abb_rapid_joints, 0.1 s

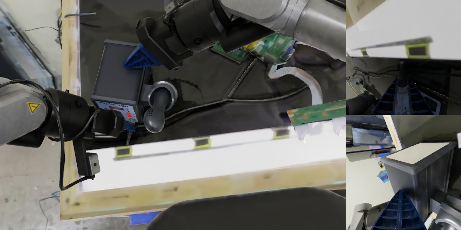R joints -98 -46 93 -70 25 -44 126, 459 77 145, 1 79 -61, -34 -57 -75, 0. L joints -79 74 -88 -108 -60 -39 71, 350 102 31, -1 -57 -82, 22 80 -56, 16. Camera 141 18 720, 32 -3 -95, -11 -99 0
T_ROB_R: MoveAbsJ [-97.5,-46.5,92.8,-70.3,25.1,-44.3,125.8], vmax, fine, tool0;
T_ROB_R: g_MoveTo 0.0;
T_ROB_L: MoveAbsJ [-78.5,74.2,-88.0,-108.4,-60.4,-38.8,71.0], vmax, fine, tool0;
T_ROB_L: g_MoveTo 16.4;

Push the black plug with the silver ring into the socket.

T_ROB_R: MoveAbsJ [-97.3,-46.3,93.2,-70.2,25.3,-44.4,125.8], vmax, fine, tool0;
T_ROB_L: MoveAbsJ [-78.7,74.0,-88.0,-108.3,-60.5,-38.7,70.9], vmax, fine, tool0;
T_ROB_L: g_MoveTo 0.0;
